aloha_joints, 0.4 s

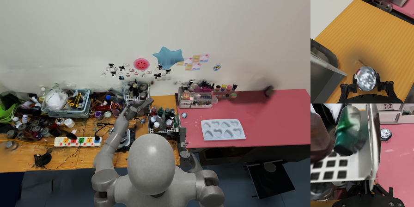R joints -27 16 -18 -130 20 37 -28, 394 -155 78, 87 4 -50, 5 -100 0, 3. L joints -43 18 42 -68 -16 45 -32, 597 46 47, 47 -52 -71, -75 -66 -2, 36. Camera -87 -15 1191, 56 2 -83, 0 -100 -3
[-0.753, 0.313, 0.734, -1.191, -0.276, 0.783, -0.560, 0.51, -0.471, 0.272, -0.306, -2.272, 0.346, 0.640, -0.481, 0.04]

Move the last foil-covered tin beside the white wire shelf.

[-0.526, 0.198, 0.507, -1.403, -0.299, 0.999, -0.144, 0.44, -0.471, 0.272, -0.306, -2.272, 0.346, 0.640, -0.481, 0.00]
